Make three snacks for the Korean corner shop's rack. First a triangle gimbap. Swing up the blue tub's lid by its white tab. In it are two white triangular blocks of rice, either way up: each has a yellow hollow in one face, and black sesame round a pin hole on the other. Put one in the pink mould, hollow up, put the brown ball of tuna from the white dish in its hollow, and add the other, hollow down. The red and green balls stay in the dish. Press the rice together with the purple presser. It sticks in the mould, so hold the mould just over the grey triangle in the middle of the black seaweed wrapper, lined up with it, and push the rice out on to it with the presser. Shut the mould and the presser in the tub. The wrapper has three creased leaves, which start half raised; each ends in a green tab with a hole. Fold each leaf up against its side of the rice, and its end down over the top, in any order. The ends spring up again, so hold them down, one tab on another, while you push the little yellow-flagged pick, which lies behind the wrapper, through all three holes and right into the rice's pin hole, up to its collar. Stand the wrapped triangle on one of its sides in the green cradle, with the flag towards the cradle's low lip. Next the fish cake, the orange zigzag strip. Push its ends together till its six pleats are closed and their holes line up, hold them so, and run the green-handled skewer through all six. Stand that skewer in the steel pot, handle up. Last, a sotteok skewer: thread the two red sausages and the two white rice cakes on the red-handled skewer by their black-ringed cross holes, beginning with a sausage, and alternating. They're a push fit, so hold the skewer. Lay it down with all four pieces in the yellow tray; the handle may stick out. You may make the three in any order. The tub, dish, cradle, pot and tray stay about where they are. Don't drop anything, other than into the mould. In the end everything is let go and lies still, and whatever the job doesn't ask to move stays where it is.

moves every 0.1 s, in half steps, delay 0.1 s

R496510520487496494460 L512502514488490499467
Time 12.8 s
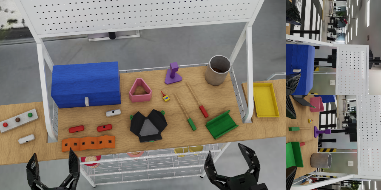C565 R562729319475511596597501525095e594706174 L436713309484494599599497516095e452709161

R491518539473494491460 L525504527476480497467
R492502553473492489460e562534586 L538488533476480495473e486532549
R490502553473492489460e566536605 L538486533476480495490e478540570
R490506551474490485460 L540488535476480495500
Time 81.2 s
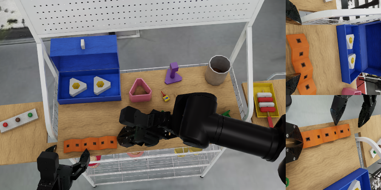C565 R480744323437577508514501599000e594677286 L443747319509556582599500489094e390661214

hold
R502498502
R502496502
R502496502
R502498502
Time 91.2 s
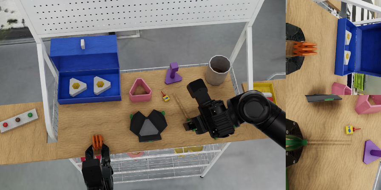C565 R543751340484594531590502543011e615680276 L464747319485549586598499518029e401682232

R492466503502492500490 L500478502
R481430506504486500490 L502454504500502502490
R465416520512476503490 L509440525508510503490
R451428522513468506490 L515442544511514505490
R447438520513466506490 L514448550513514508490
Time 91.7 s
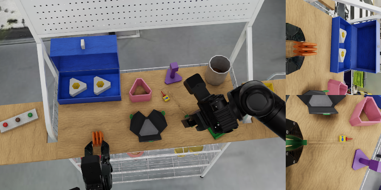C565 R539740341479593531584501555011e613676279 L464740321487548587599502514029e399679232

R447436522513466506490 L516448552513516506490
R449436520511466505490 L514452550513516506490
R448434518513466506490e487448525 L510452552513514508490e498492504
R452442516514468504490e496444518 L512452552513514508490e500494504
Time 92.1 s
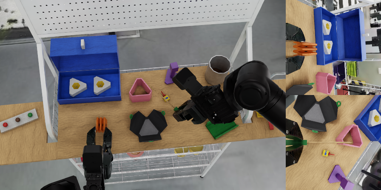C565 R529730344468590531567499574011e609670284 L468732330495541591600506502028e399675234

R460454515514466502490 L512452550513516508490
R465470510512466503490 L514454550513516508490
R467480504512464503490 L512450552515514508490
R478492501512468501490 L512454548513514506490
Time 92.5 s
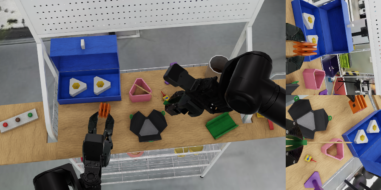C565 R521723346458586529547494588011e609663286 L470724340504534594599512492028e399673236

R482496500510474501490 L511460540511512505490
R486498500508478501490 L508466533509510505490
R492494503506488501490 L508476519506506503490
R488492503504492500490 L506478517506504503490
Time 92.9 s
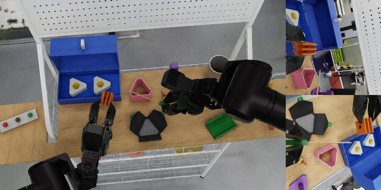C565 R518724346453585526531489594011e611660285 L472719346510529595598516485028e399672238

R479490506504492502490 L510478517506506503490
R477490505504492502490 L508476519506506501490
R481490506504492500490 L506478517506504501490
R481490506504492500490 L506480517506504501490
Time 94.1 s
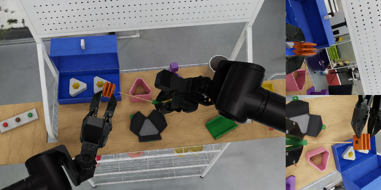C565 R512723347450583524522486596011e609658287 L474714352515525596596520480028e399670239

R496496502 L502492502
L502496500
L502496500
hold
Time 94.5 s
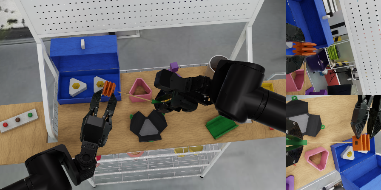C565 R512722347450583524522486596011e609658287 L474713352515525596596520480027e399670239

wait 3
L504502498506500499490
L508504497510500499490
L511518493506500501490
L511514495
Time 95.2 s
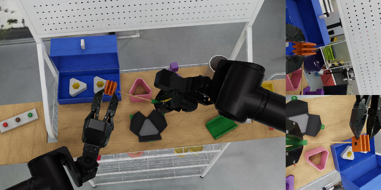C565 R512722347450583524522486596011e609658287 L475712352516519597596521481027e400672240

L511510495
L511510495
L513512495
L517512494
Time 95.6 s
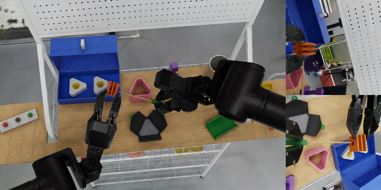C565 R512722347450583524522486596011e609658287 L477713352515518597596521482027e401673241

L521512492
L525512491
R496498500 L500500500500500500490
R494496499 L500500500
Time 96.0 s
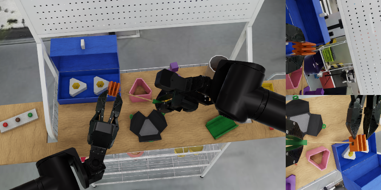C565 R513723347450583524523486596011e609658287 L478713352513518597596521483027e402674242

R494496499
R496498498 L504502498
R496498498 L504502498
L498502498498502500490
L492502497496504502490
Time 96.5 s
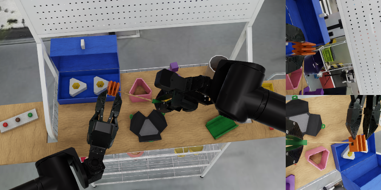C565 R512722347450583524522486596011e609658287 L477713352513518597596521483027e402674242

L488502497496506502490
L492500497
L494500499
R506502503
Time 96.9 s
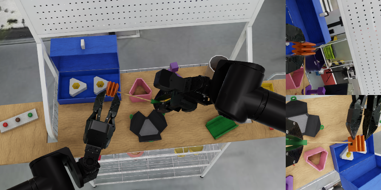C565 R511722347449583524522486597011e609658287 L476713352516520597595521479027e400672240

R504502502
R504502500
R504502500
R504502500
R504502500
R504502500
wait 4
L498498498500500500505
L494496497
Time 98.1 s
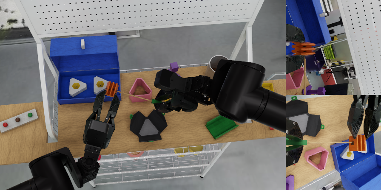C565 R512722347450583524522486596011e609658287 L476713352516520597595521479026e400672240

L498496498
L500496498
L506498497
L508500497
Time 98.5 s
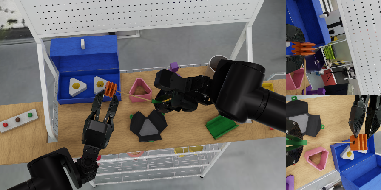C565 R512722347450583524522486596011e609658287 L475713351516520597596521480026e400672239

L514500498
L519502496
L517504496
L517504496
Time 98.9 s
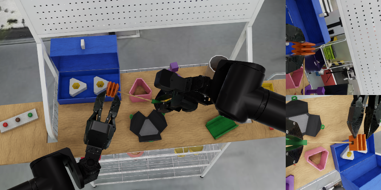C565 R512722347450583524522486596011e609658287 L477712351516520597596522480026e400672240

L517506496
L519506494
L519506494
L521506494
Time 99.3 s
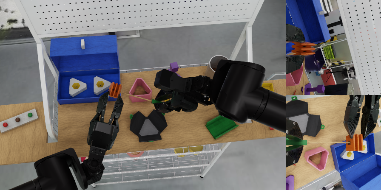C565 R512722347450583524522486596011e609658287 L479713350516520597596522480026e401673242

L523506495
L523506495
L521506494
L521506494
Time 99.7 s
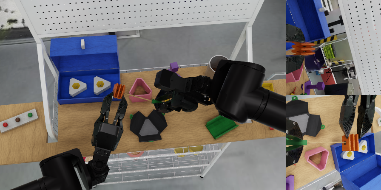C565 R512722347450583524522486596011e609658287 L482714350516520597596522480026e403674243

L521506494
L519506494
L515506496
L515506496
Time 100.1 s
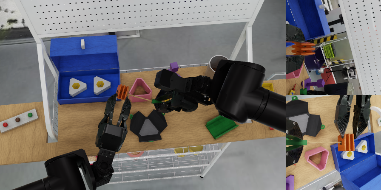C565 R512722347450583524522486596011e609658287 L485714349516520597596521480026e404675245

L517506496
L521506496
L523506495
L523506495
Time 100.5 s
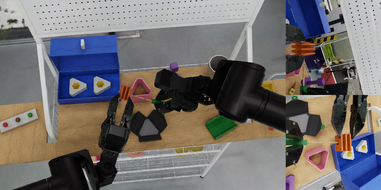C565 R512722347450583524522486596011e609658287 L487715349515520597596522480026e405676246

L521506494
L521506494
L523506495
L523506495e512518503
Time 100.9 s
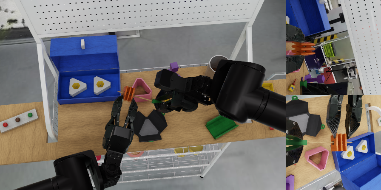C565 R512722347450583524522486596011e609658287 L490715349515520597596522480026e407677247

L523506493e512518503
L521506494
L517504496
L510502497500500500524
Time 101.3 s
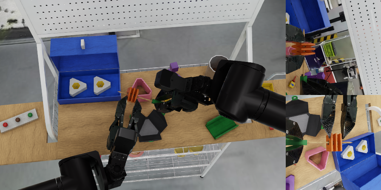C565 R512722347450583524522486596011e609658287 L493716348516520597596522480026e409679248

L508502497500500500524
L506502497500502500518
L504502498500502500507
hold
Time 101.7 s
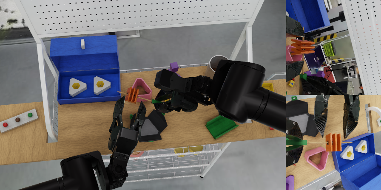C565 R512722347449583524522486596011e609658287 L494716348516520597596522480048e409680248

hold
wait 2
R501490508 L487508474498496498500
R500480516500500496490 L472518448497494496500
R502482518 L476520451497496496500
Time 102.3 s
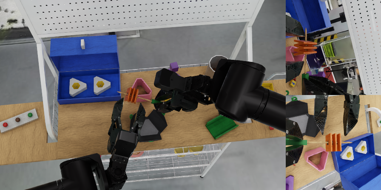C565 R512721347450583523522486597011e608657287 L492717345514520597596521481050e408680247

R514482520505496491490 L470532480491492495519
R529482524506494481490 L460546501483490492519
R529476528507496479490 L451548506481488494514
R533478528509494477490 L450544516479486493505
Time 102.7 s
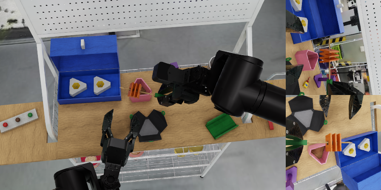C565 R515717351457587524517481597011e605651289 L485725340510528595598515485065e405680242

R543482529510492471490 L451544524475486493500
R532486520507494479490 L461526524482490496500
R532484522507494477490 L465514536482490496500e503496506
R545484528510492469490 L462522546473488493500e508494519
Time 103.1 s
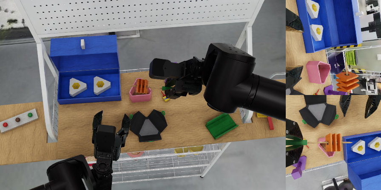C565 R521714355471592527508474596011e601643290 L477734344504544590599508492068e405679243

R545478530512490465490 L462514562471486492500
R549478530510490465490 L465506570470488494500
R547478530510490465490 L469496575470488496500
R549478532512492465490 L467496575470486496500
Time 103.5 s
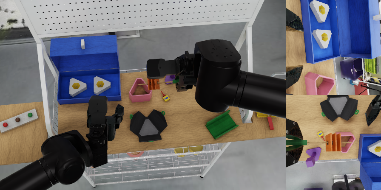C565 R530710361491594532493467594011e595633291 L470739354500564577600502499068e408676250

R530488520507496479490 L480492550484492498500
R530486520507494479490 L476496549484492498500
R539482525510492471490e480480498 L475508555472490495500
R528486517506494481490e488490499 L478492550484492496500
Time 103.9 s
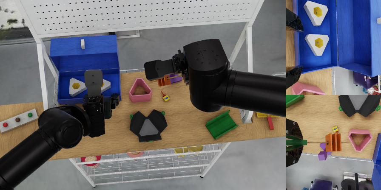C565 R536706365507592537481464591011e590627290 L467741365497577564600500504068e415672259

R528490515506494481490 L483490524496494500500
R541482525510492471490 Le504508500
R543478527510490465490 L504496500e502508498
R547476530512490463490
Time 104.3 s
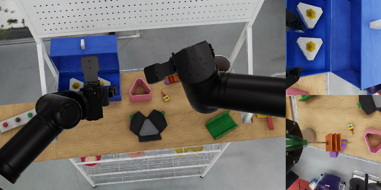C565 R543703369521588543469464588011e586623290 L464739369496580560600500508068e420670264

R547476530512490465490
R547478526510490465490
R547478526510490465490
R547476528510490465490e486498500
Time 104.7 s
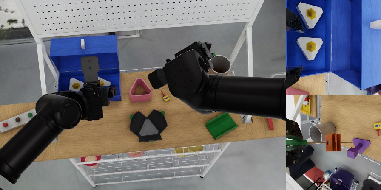C565 R551699374538576552453467582011e581619288 L464739369496580560600499508068e420671264

R549476528510490465490e492502501
R549482526508492465490
R547480526510490463490
R549472530512490465490
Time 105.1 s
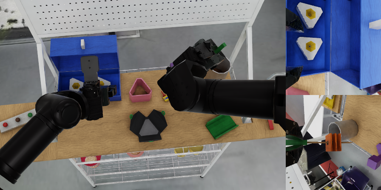C565 R560694380551561561440475576011e578618288 L464739369496580560600499508068e420671264

R553484528510490465490e503512504
R553492530510490465490e507524509
R539528513502496480490
R518538504501500492490
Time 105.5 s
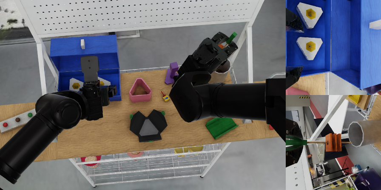C565 R569691385559543569430485569011e577620289 L464739369496580560600499508068e420671264

R502534504
R503528504e515534512
R506520503e521532511
R510522499
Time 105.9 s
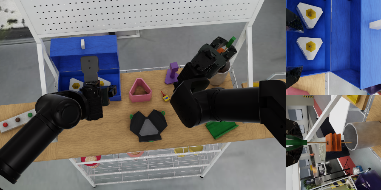C565 R570697386559541569429486569011e577626291 L464739369496580560600499508068e420671264

R504516502
R504514502
R502514502
R502514502e515526506
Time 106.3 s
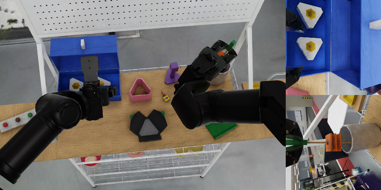C565 R571701386559542569429486569011e578629292 L464739369496580560600499508068e420671264

R502508504e516522504
R508508501
hold
R504500500
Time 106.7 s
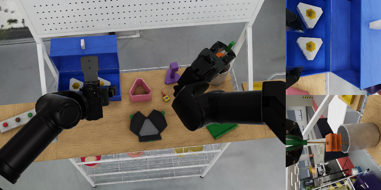C565 R570702386559541569429486569011e579633293 L464739369496580560600499508068e421671264

R504500500
R504500500
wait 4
R506520503501500494490 L500522518
R508538503501502492490 L500540532
R504538500499502494490 L501540524
R500530500 L496526514
R500530502e509538505 L499516512
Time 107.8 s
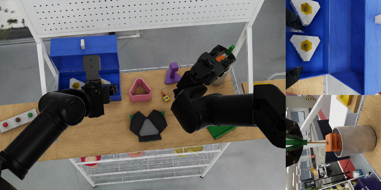C565 R572708387562539568430488570011e578637294 L464745374496580560600499508068e424672267

R496532500e512542503 L503514508
R502530496 L503510508
R496520500 L501510506
R496516502 L501508506
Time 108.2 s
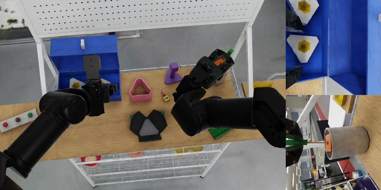C565 R573714386562539568430489570011e579643294 L464747376496580560600499508068e426673268

R494514501 L502506504
R494514499e508524501 L503506504
R494514499e512526499 L503508504
R502516498 L503506504
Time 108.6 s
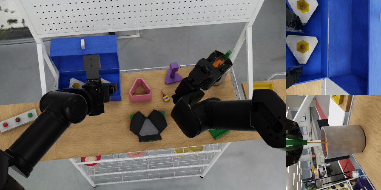C565 R572716387562538569429489570011e579647294 L463748376496580560600500508068e427673268

R498506500500500500515 L502502502500500500486
R498498502502500500515 L504500500502500500486
R496498500500498500513 L504500500502500500479
R496502500500498500506 L502502498500500500485
